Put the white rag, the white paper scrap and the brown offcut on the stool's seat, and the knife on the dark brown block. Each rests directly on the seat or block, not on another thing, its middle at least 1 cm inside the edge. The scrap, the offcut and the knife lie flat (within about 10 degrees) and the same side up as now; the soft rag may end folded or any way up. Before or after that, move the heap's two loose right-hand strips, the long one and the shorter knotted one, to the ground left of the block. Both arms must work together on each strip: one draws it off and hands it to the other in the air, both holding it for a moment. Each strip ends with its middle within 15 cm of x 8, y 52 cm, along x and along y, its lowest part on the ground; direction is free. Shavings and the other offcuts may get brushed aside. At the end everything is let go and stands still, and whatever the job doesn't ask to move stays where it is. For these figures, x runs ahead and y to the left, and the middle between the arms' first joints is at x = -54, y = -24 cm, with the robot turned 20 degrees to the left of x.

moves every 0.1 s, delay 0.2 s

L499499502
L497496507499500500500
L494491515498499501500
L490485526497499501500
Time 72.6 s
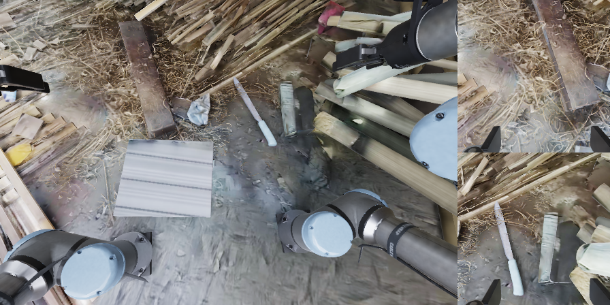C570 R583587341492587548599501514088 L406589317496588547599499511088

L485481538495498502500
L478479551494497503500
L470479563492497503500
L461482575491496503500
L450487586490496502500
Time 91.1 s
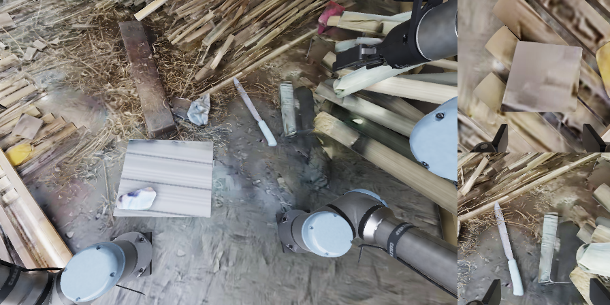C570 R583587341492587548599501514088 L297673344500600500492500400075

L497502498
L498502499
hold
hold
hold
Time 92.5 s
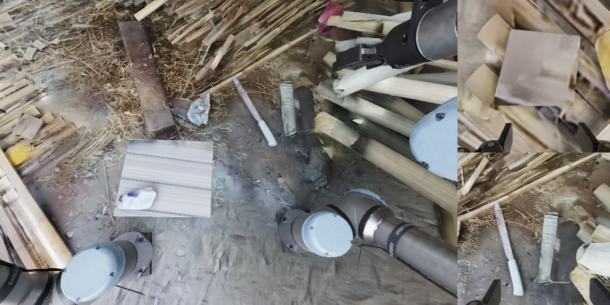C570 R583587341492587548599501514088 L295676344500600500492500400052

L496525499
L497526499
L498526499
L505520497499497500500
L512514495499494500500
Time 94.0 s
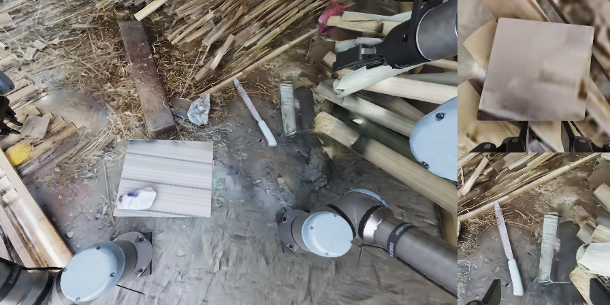C570 R583587341492587548599501514088 L303687341500600499510499401036

L521498498500488500500
L523499498500487500500
L524499498500486500500
L519499499500489500500
L520499500500488500500
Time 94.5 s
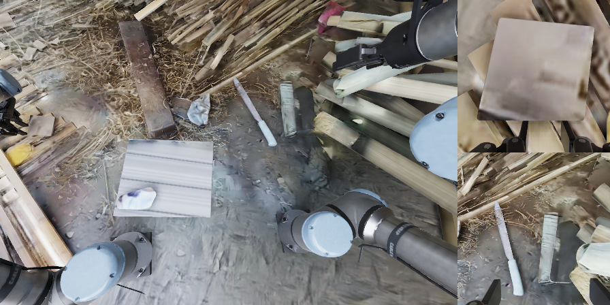C570 R583587341492587548599501514088 L309687340500600499523499403036

L520499501500488500500
L522499501500486500500
L524499501500485500500
L520499501500488500500
L520499503501492500500
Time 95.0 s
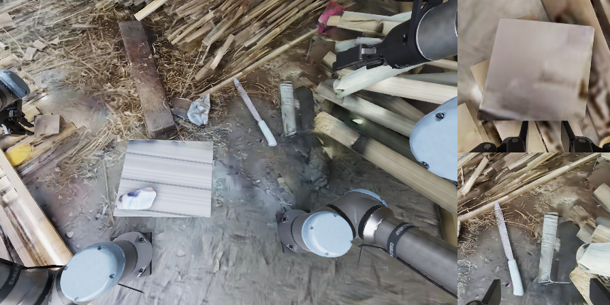C570 R583587341492587548599501514088 L315687340500600499536499407036

L520499506501496500500
L521499508
L522498509
L521498509
L522498509
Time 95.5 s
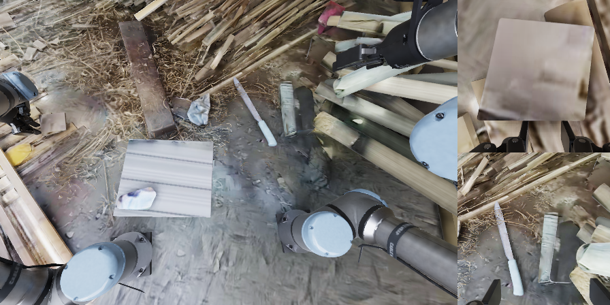C570 R583587341492587548599501514088 L322687342500600500542500409036

L522499510
L523499510
L523499510
L522499510
L516493507
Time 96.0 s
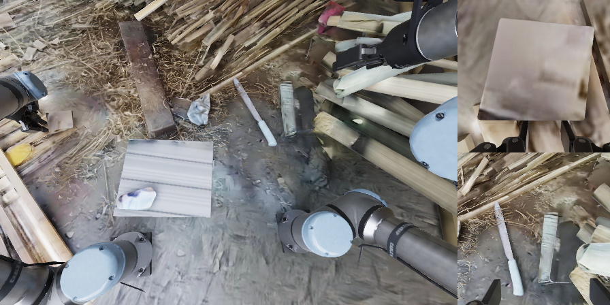C570 R583587341492587548599501514088 L328687345500600500542500409036

L510487504
L505485501
L507484502497501500500
L510483504495503500500
L513483506494505501500
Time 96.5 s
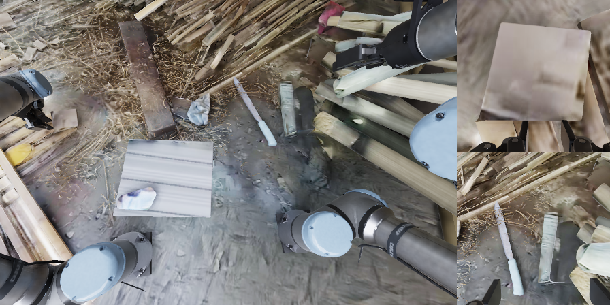C570 R583587341492587548599501514088 L331684346500600499542499409036

L516483507493506501500
L517483507492507501500
L517483507492507501500
L518483508492508501500
L518483508492508501500
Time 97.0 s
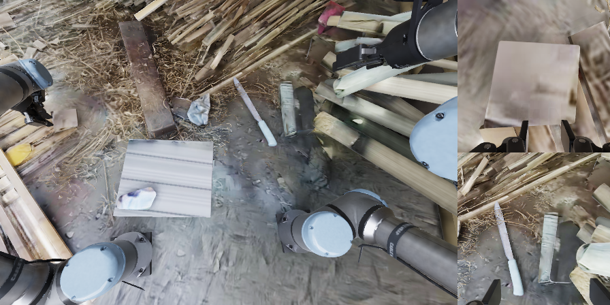C570 R583587341492587548599501514088 L335680348500600493537493407036

L518483508492508500500
L518483508491508500500
L518483508491508500500
L518484507491507501500
L518485507491507501500
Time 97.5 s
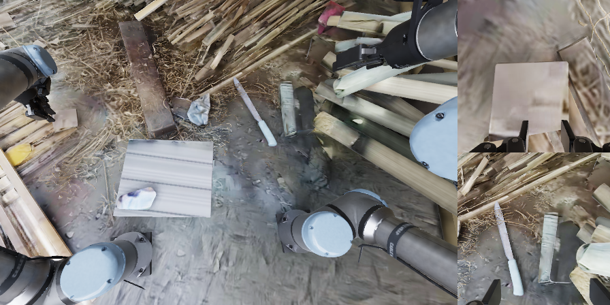C570 R583587341492587548599501514088 L341675351498599484530486406036

L518485507491508501500
L518485507491508500500
L518485508491508500500
L518485508491508500500
L517485507492508500500
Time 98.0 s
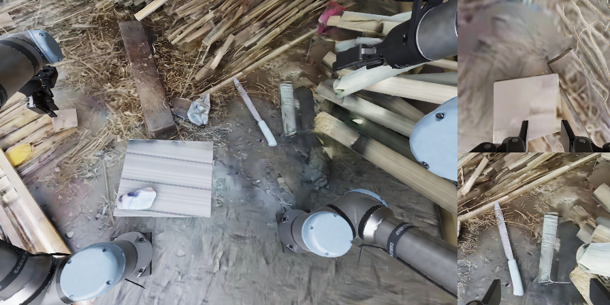C570 R583587341492587548599501514088 L346671353496597476522477405036

L513489505494506501500
L509492503496504500500
L505495502498502500500
L503498501
L502499500
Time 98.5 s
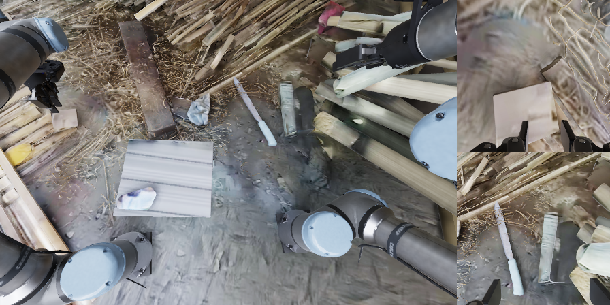C570 R583587341492587548599501514088 L350668354494595470516471406036

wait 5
L500502502497502501500
L500508506491507502500
L499516512482515503500
L499525519473523503500
L500531525464531503500
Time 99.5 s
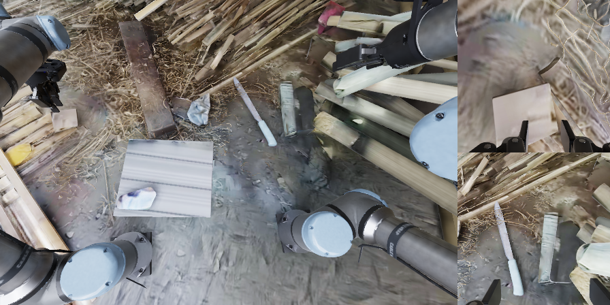C570 R583587341492587548599501514088 L350668355492594466513467407036

L502534530458537503500
L504534534454540502500
L506531535455540502500
L506527533459536501500
L505520527468528500500
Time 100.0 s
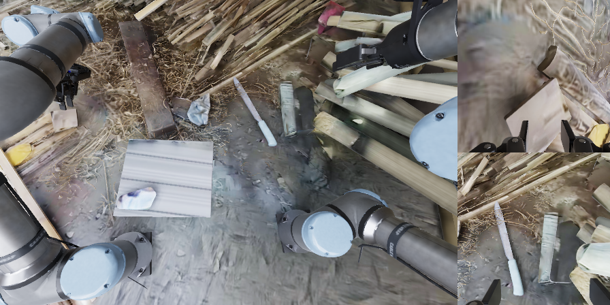C570 R583587341492587548599501514088 L351678363472573438485433427036

L504514519479519500500
L502508511487511500500
L501505506494506500500
L500503503497503500500
L500502502
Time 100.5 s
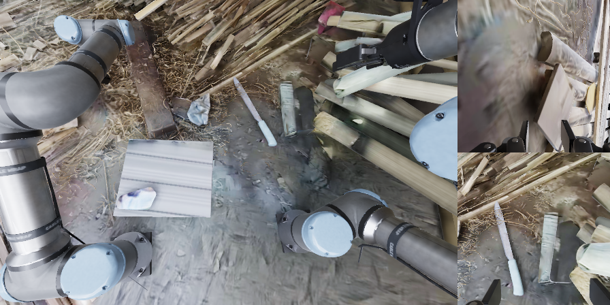C570 R583587341492587548599501514088 L352682369456555429472417453036

hold
hold
hold
hold
hold
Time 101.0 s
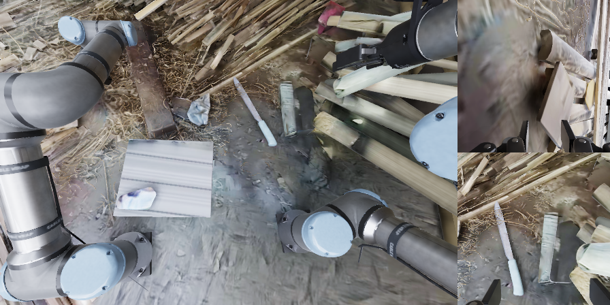C570 R583587341492587548599501514088 L352683370455554429471416454036

hold
L494503491
L483511473
L478514464
L480511468
L485507476
L491504486
L495501492
L498500496
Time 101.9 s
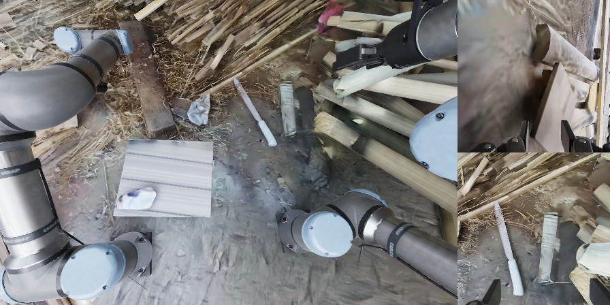C570 R583587341492587548599501514088 L347687362455554429471416454036

L499499498
hold
hold
hold
L499493499500500500464
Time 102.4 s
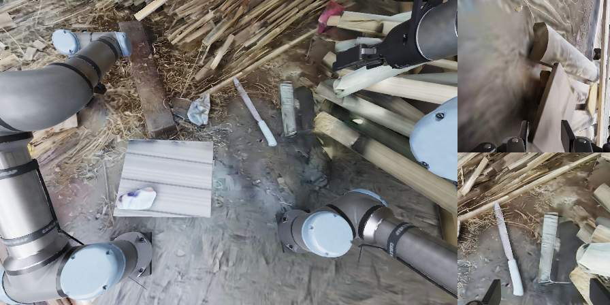C570 R583587341492587548599501514088 L347687361455554429471416454036

L499488498500500500464
L498483497500500500464
L498479496
L498477496500500500471
L498477496500500500484
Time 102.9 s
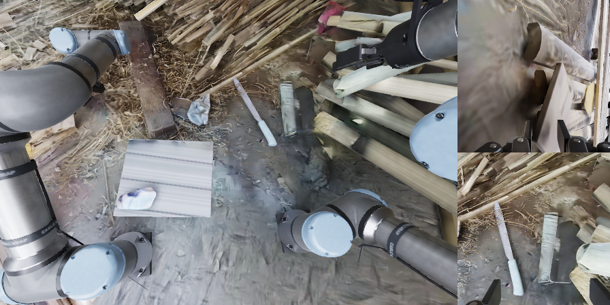C570 R583587341492587548599501514088 L346683360455554429471416454016

L498477496500500500485
L498477496499500500486
L498476496499500500488
L497476496500500500489
L497475496500500500490
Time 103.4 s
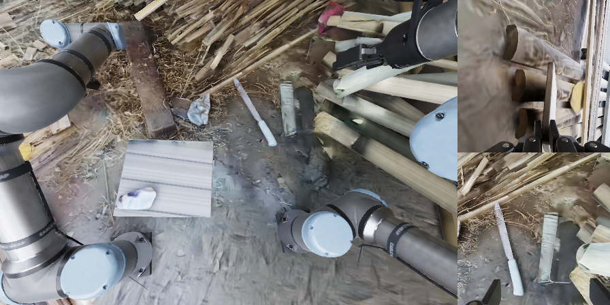C570 R583587341492587548599501514088 L346677359455554429471416454010

L497476496500500500492
L498481497500500500492
L499487499500500500492
L499492500
L500496500
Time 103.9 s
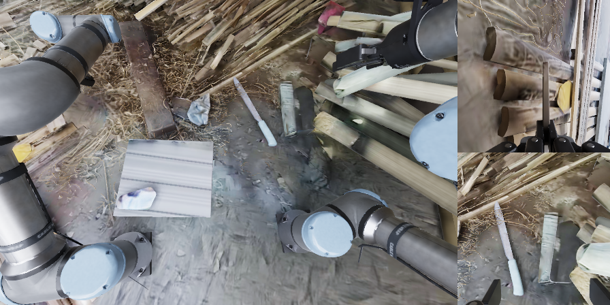C570 R583587341492587548599501514088 L345670358455554429471416454008

L500498501
hold
hold
hold
hold
hold
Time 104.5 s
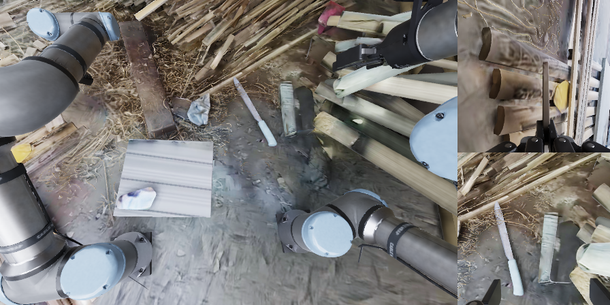C570 R583587341492587548599501514088 L345669358455554429471416454008

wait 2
L507499498499499499492
L525491494498497498492
L554479487495494496492
L587461477492491495493
L619441465489487494492
L601448469491489496492
L619434458488486497493
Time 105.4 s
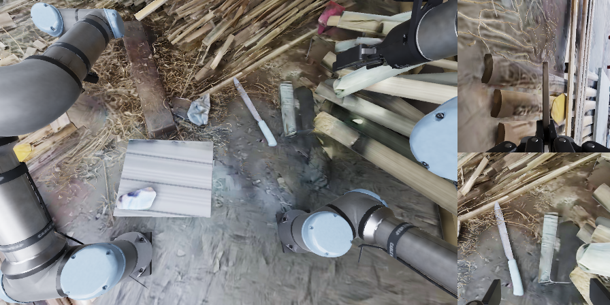C570 R583587341492587548599501514088 L363661353462552423470415457008

L588449467490489498492
L610431455487486499492
L584445464489489500492
L607425451486486502492
L582441461489489502492
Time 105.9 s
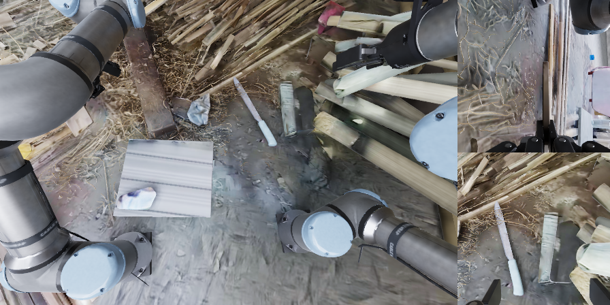C570 R583587341492587548599501514088 L391645343473544414473411463008

L603421448485486504492
L578438459488489504492
L596421447485487507493
L572439459488490506492
L586425450485488509493
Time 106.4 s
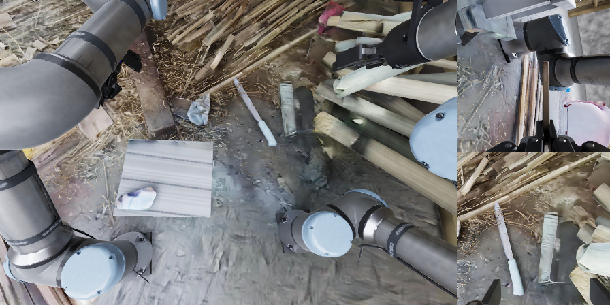C570 R583587341492587548599501514088 L418625330483531406480406473008

L591417445484487511492
L574432455487489509492
L573431454487489510492
L564439458488490510493
L551450466490492509493
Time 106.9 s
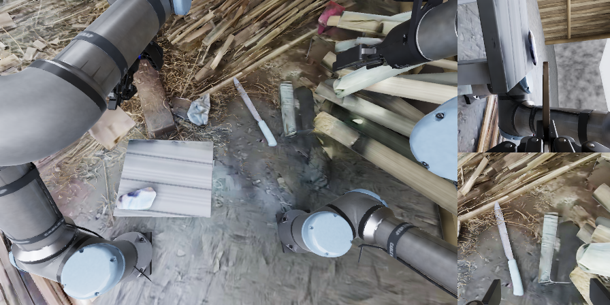C570 R583587341492587548599501514088 L445602314494514401493401486008

L536464475493495507493
L521478485496497504493
L511488491498498502493
L505494495
L502497497
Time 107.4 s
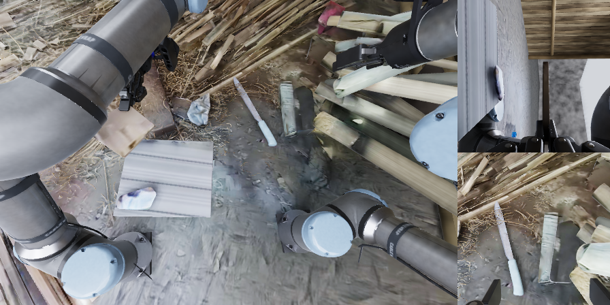C570 R583587341492587548599501514088 L455592308499507400499400493008

L501498498
L500499499
L500499499
hold
hold
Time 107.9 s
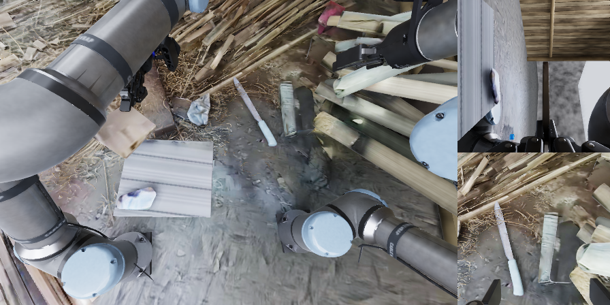C570 R583587341492587548599501514088 L456591307499507400500400493008

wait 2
L500518502
L501556504
L500593502
L500602500
L499583499
L499556498
L499531498
L500516499
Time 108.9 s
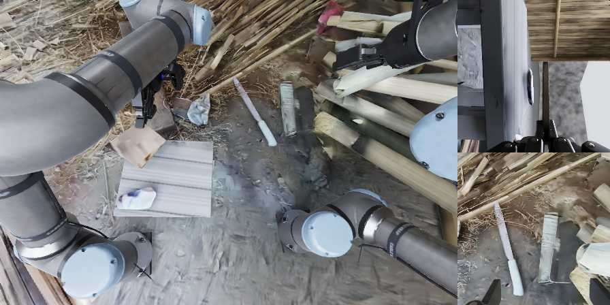C570 R583587341492587548599501514088 L456615307499507400500400493008

L500508500
L500504500
hold
hold
L500498501
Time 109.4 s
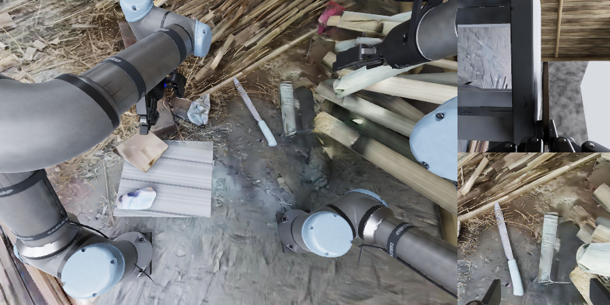C570 R583587341492587548599501514088 L456619307499507400500400493008

L500497501
L500497501
L500498501
hold
hold
R500499500500500500460 L500500501500500500540
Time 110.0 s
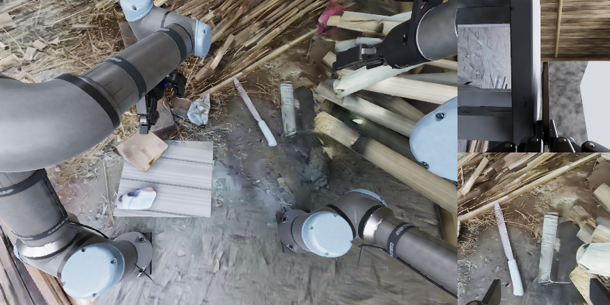C570 R583587341492587548599501514088 L456619307499507400500400493008

R500499500500500500460 L500500502500500500540
R500499500500500500460 L500500507500500500540
L500500513500500500540
R500499500500500500461 L500499518500500500540
R500500500500500500477 L500499521500500500532
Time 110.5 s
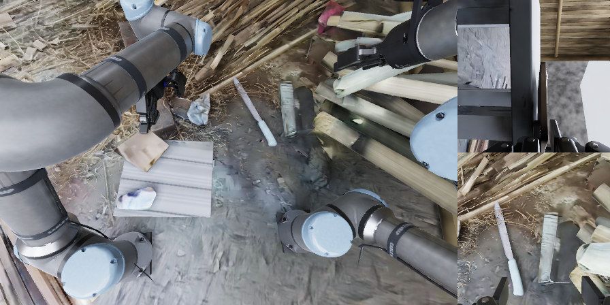C570 R583587341492587548599501514059 L456618308499507400500400493028

R500500500500500500489 L500499523500500500517
R500500500500500500488 L500499522500500500513
L500499519500500500510
L500496514
L500493511
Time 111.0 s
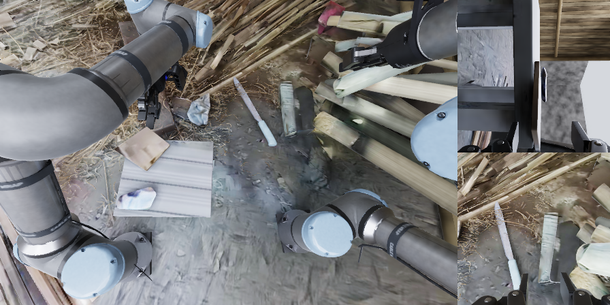C570 R583587341492587548599501514036 L456618314499507400500400493060

L500490508
L500489506
L500488505
L500489504
L500490504
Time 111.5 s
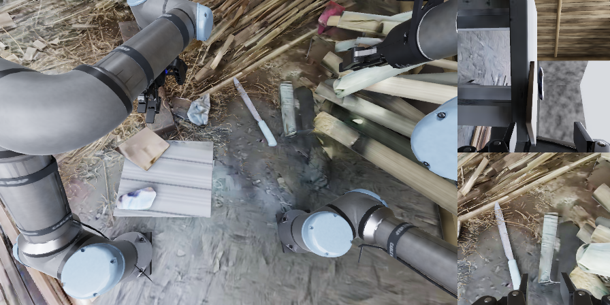C570 R583587341492587548599501514036 L456615317499507400500400493060

L500491503
L499492503
L499493503
L500494502
L500494502
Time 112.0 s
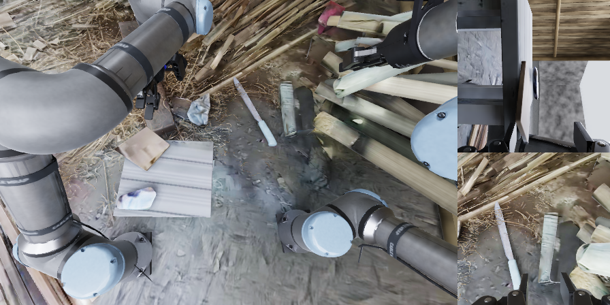C570 R583587341492587548599501514036 L456612318499507400500400493060

L500495502
L500495502
L500496502
L500496502
L500497501
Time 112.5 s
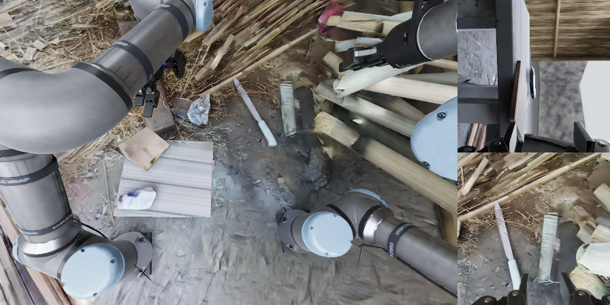C570 R583587341492587548599501514036 L456611319499507400500400493060

L500497501
L500497501
L500497501
L500496501
L500496502
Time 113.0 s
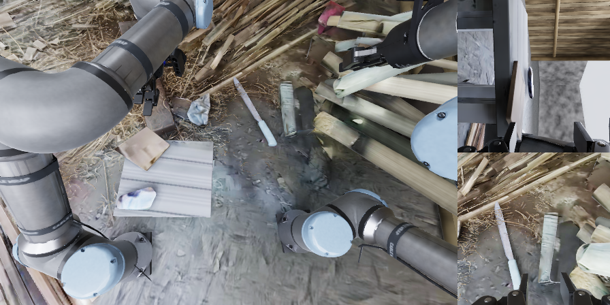C570 R583587341492587548599501514036 L456609319499507400500400493060

L500496502
L500497501
hold
hold
hold
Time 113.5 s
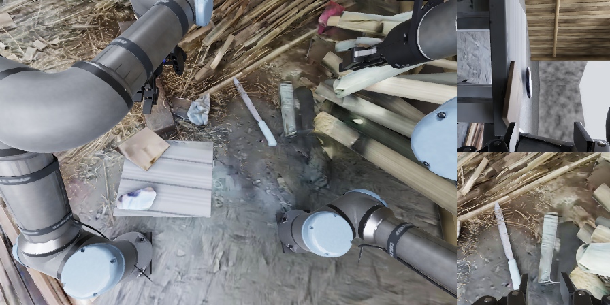C570 R583587341492587548599501514036 L456608320499507400500400493060

hold
L499501500
L496504500502498500500
L491508500505495499500
L486514500509491498500
L480519499513487497500
L474524500516484496500
L469529500520480496500
L464532501523477495500
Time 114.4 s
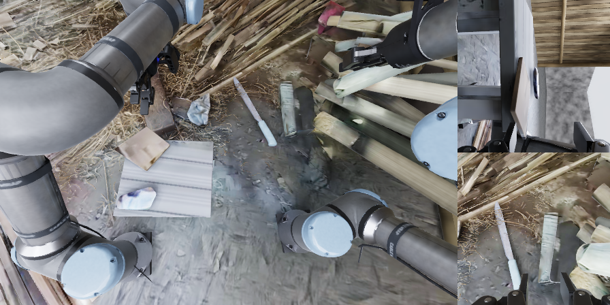C570 R583587341492587548599501514036 L452612320507514401499401485060

L460534503526474495500
L456536504529471495500
L452536506531469495500
L449534507534467495500
L445532508535465496500
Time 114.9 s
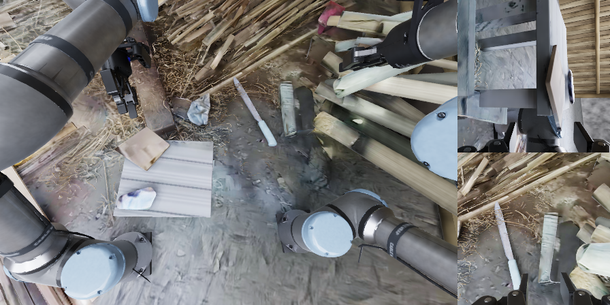C570 R583587341492587548599501514036 L441622321533538413500408460060

L442528508537464497500
L439523507538464498500
L436518505539464499500
L435512502540464499500
L434507498540465501500
